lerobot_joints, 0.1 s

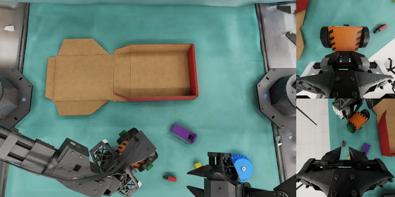R joints 47 4 30 -46 40 84, -238 -116 130, 3 61 -79, 100 -6 -1, 27. L joints -31 23 8 10 57 -75, -196 74 56, 10 -10 -99, -77 -64 -1, 28. Camera -140 10 680, 21 -2 -98, -1 -100 2
{"right_j1.pos": 47.4, "right_j2.pos": 4.1, "right_j3.pos": 29.7, "right_j4.pos": -46.3, "right_j5.pos": 39.7, "right_j6.pos": 83.6, "right_grip.pos": 41, "left_j1.pos": -30.7, "left_j2.pos": 22.9, "left_j3.pos": 8.1, "left_j4.pos": 9.5, "left_j5.pos": 57.0, "left_j6.pos": -75.3, "left_grip.pos": 42}

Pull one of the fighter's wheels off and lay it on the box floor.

{"right_j1.pos": 37.9, "right_j2.pos": -3.4, "right_j3.pos": 35.7, "right_j4.pos": -20.6, "right_j5.pos": 25.2, "right_j6.pos": 50.9, "right_grip.pos": 51, "left_j1.pos": -27.0, "left_j2.pos": 20.2, "left_j3.pos": 3.9, "left_j4.pos": 7.2, "left_j5.pos": 63.1, "left_j6.pos": -80.3, "left_grip.pos": 0}
